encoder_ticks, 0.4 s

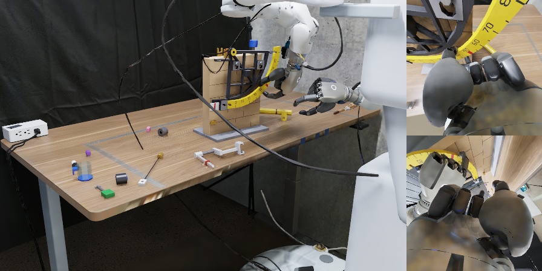R joints -94 -66 -23 -119 -100 -21 -47, 287 -79 119, 86 29 -41, -15 -64 -76, 31, tips -81 -143 223, -79 -183 224, -38 -138 130, -17 -140 127, 0 -149 119. L joints -30 11 102 -111 65 -58 -51, 447 -67 167, 97 12 -22, -10 -62 -78, 26, tips -54 153 218, -56 190 220, -22 149 125, -2 151 121, 15 158 110. Camera -520 1135 496, 69 -64 -32, -68 -73 0
979,1292,1781,689,910,1810,1518,31,-81,-143,223,-79,-183,224,-38,-138,130,-17,-140,127,0,-149,119,1704,2169,3204,783,2792,1389,1466,26,-54,153,218,-56,190,220,-22,149,125,-2,151,121,15,158,110

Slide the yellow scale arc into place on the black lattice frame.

979,1292,1781,689,910,1810,1518,30,-81,-143,223,-79,-183,225,-38,-138,130,-17,-140,127,0,-149,119,1699,2184,3207,772,2797,1388,1469,0,-55,152,218,-56,190,220,-22,149,125,-2,151,121,15,158,110
